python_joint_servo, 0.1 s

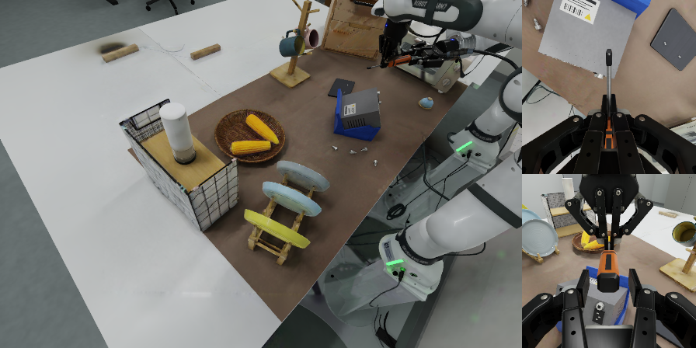R joints 29 -31 2 -154 130 150 -138, 420 -59 286, 57 80 -20, 81 -58 -1, 48. L joints -24 6 -11 -95 -12 101 -85, 473 15 267, -12 -17 -98, 81 -59 0, 5. Camera 254 958 743, 34 -44 -83, -72 -69 8
right.servo_j([0.512, -0.547, 0.029, -2.687, 2.277, 2.620, -2.400])
right.gripper.move(0.048)
left.servo_j([-0.416, 0.111, -0.200, -1.655, -0.205, 1.755, -1.487])
left.gripper.move(0.005)

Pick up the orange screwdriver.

right.servo_j([0.508, -0.464, 0.043, -2.632, 2.312, 2.602, -2.436])
left.servo_j([-0.416, 0.111, -0.200, -1.655, -0.205, 1.756, -1.487])
left.gripper.move(0.000)
